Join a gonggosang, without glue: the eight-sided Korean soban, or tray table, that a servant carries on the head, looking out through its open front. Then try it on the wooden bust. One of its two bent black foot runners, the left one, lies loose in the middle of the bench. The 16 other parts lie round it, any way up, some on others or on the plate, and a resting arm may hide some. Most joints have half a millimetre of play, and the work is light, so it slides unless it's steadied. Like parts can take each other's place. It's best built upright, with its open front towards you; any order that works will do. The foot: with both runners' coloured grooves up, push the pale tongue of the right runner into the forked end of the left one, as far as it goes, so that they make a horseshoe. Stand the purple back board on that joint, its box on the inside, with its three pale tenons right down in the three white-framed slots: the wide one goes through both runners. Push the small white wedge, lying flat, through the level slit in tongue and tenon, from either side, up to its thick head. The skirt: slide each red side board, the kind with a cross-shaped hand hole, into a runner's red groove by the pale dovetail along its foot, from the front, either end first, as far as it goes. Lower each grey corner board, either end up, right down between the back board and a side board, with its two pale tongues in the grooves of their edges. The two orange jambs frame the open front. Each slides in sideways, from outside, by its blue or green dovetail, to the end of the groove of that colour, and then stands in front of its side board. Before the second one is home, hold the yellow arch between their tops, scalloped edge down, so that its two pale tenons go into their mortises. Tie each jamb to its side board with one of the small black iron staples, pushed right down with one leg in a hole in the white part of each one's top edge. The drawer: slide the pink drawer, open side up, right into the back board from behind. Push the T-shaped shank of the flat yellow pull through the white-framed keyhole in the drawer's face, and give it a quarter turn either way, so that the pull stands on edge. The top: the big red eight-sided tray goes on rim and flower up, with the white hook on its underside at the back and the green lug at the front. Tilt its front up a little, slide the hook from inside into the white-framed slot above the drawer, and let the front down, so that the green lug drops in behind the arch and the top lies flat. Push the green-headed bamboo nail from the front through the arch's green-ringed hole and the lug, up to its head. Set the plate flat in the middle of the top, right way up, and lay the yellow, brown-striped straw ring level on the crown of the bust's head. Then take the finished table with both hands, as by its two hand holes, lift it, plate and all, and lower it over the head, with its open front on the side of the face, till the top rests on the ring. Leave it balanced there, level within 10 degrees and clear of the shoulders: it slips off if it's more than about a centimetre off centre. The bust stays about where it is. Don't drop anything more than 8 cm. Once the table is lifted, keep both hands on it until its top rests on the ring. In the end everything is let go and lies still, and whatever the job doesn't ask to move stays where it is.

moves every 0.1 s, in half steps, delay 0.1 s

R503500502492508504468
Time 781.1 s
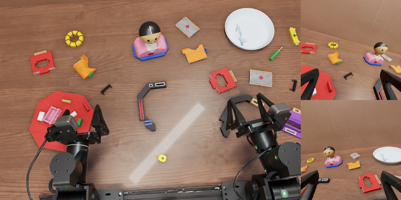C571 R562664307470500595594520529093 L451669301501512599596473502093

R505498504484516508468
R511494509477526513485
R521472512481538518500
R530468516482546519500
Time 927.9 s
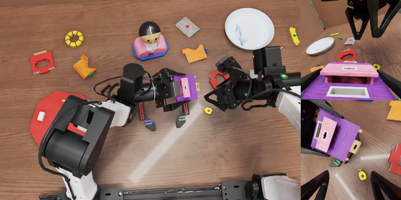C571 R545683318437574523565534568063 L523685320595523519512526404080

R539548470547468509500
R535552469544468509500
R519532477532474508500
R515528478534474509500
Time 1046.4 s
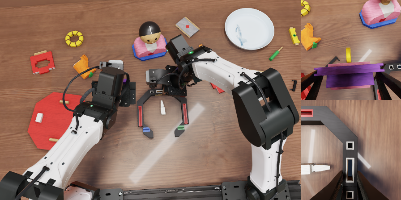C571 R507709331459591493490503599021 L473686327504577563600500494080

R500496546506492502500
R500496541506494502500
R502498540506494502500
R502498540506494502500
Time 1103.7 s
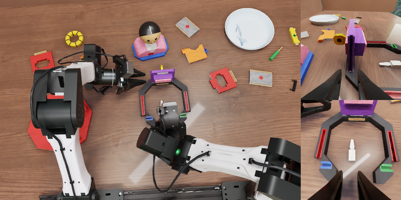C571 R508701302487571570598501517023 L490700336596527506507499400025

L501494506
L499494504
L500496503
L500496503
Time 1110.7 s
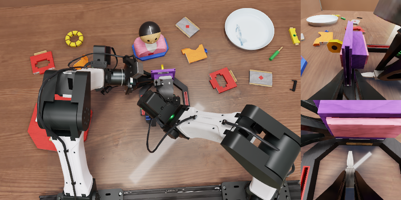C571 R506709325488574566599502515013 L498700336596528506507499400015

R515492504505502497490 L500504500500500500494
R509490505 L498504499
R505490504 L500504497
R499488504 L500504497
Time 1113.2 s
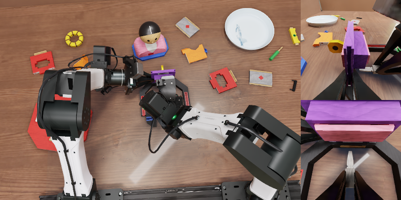C571 R508708325490573568599500514013 L498701336596527506506500400009

R507508508
R509512507504500495490
R509512505
R510514503499500494490
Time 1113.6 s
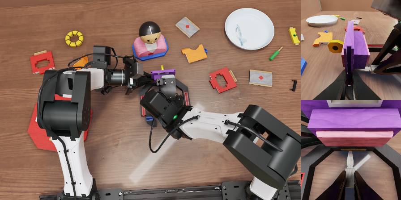C571 R507708326489571570599502515013 L498701336596527506506500400009

R512512502498500493490
R509512502499502494490
R509512502
R507512501
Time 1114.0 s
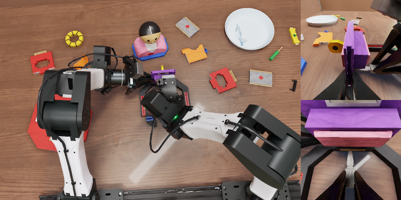C571 R508708326489571570599501515013 L498700336596527506506500400009

R507512501
R507512501
R506512499
R504510501
R503504500
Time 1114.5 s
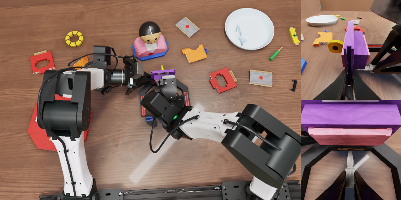C571 R508709326490571570599500514013 L498700336596527506506499400009

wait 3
R500502503
R498502506
R499502504
R496498505
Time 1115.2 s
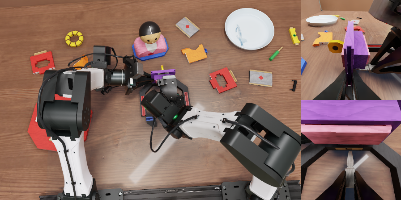C571 R509710327491571569599499514013 L498700336596527506506499400009

R495496503
R495496503
R495496503
R495496503
R495496503
R495496503
R495496503
R495496503
R495496503
R495496503
R493496502
R493496502
R494498501
hold
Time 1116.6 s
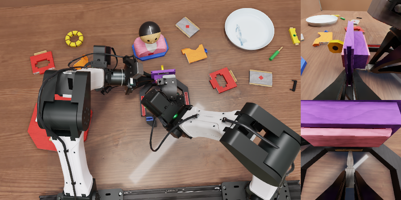C571 R509710327491571570599499514013 L498700336596528506506499400009

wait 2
R498500503499498502490
R497500508
R498500512
R498500512
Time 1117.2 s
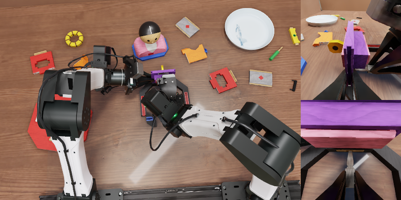C571 R509710328490572569599499515013 L498700336596528506507499400009

R498500512
R500500510
R499500507
R499500507
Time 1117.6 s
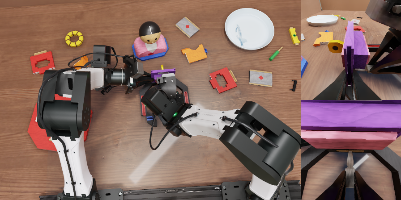C571 R509710328490572569599499515013 L498700336596528506507500400009

R499500507
R499500507
R499500507
R499500507
R499500507
R499500507
R499500507
R499500507
R499500507
R499500507
R499500507
R499500507
R499500507
R499500507
R499500507
R499500507
R499500507
R499500507
R499500507
R499500507
R499500507
R498498503
R496498499
R497496498
R495496496500500503490
R495496496
R495496496
R495496496
R495496496
R497496498
R498496499
R498496499
R498496499
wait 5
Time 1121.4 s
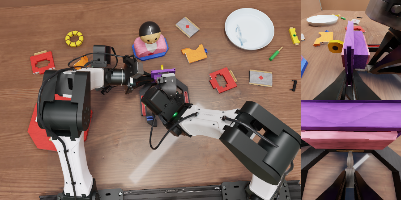C571 R508710328490572569599500515013 L497700336596528506507500400009

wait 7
R502498504
R504498508
R503498510501502498490
R500498510
R500498510
R501500508
R502502507
R502502507
R502500507
R502500507
R502502507
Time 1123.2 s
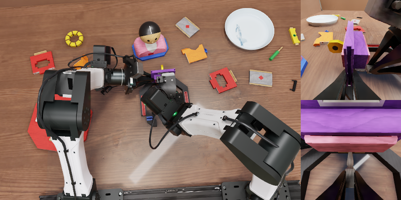C571 R508709328489572569599500515013 L497700336596528506507500400009

R502502507
R502502507
R501502506
R502500504
hold
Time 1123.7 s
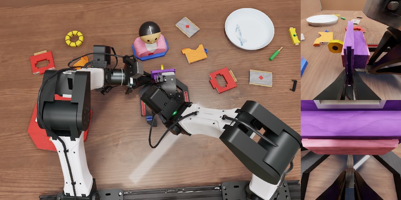C571 R508709329490572569599500515013 L497700336596528506507500400009

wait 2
R501502508
R499504514
R498504519
R498502519500498500490
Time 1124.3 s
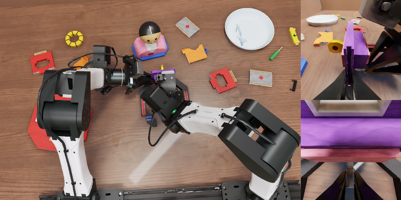C571 R508709331491571569599499514013 L497700336596528506507500400009

R495502519
R495502522
R498498522502498501490 L504504495497500498491
R501492518503500502490 L505504491
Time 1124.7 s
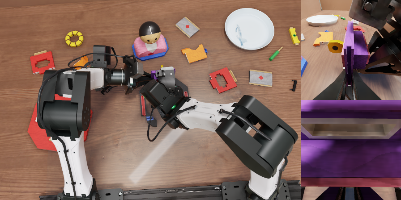C571 R508709334491571570599499514013 L497700336596528506507500400009

R500492513 L505504491494502498491
R501488518502502504490 L507506488491502498491
R501484524505504507490 L510506485491504498491
R500480528506506505490 L512508482490504497491
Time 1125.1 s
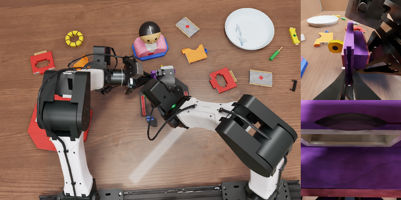C571 R508709335491571570599498515013 L497701336596527507507501400009

R502476532508506506490 L513508480488504496491
R501474534509508507490 L513510477488506496491
R502470540511508509490 L516510474485506496491
R502466542511510509490 L518512471484506495491
R502464545513510510490 L519512469484508495491
R502464545513510510490 L518512468484508495491
R502466545514510508490 L518512471485508493491
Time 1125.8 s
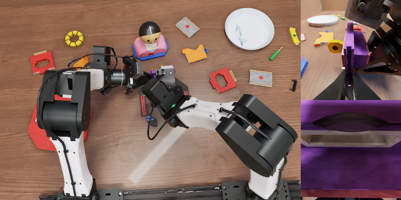C571 R508709335491571570599498515013 L497701336596528507507500400009

R502464545514510508490 L519512469485508493491
R504466544514510508490 L518512468485508493491
R502464545514510508490 L518512468485508493491
R502464545514510508490 L518512468485508493491
R502464545514510508490 L518512468485508493491
R502464545514510508490 L518512468485508493491
R501472537511508506490 L511508480491504495491
R500476528509506505490 L506504489494502498491
R499480524509506505490 L502502494496500499491
R499482520506504505490 L500500497498500499491
